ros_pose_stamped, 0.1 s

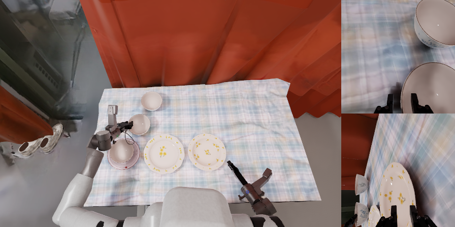R 282 -271 75, 86 34 -38, -27 -35 -90, 20. L 538 283 65, 65 -32 -69, -19 -95 26, 27. Camera 59 51 1141, 45 -1 -90, -2 -100 0
right_pose: {position: {x: 0.2817, y: -0.2710, z: 0.0750}, orientation: {x: -0.737, y: 0.386, z: -0.360, w: 0.422}}
right_gripper: {position: 0.0197}
left_pose: {position: {x: 0.5384, y: 0.2828, z: 0.0650}, orientation: {x: 0.918, y: -0.039, z: 0.361, w: 0.158}}
left_gripper: {position: 0.0271}

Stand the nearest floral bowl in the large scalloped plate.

right_pose: {position: {x: 0.2815, y: -0.2710, z: 0.0749}, orientation: {x: -0.737, y: 0.387, z: -0.360, w: 0.422}}
right_gripper: {position: 0.0201}
left_pose: {position: {x: 0.5374, y: 0.2817, z: 0.0622}, orientation: {x: 0.920, y: -0.039, z: 0.357, w: 0.158}}
left_gripper: {position: 0.0000}
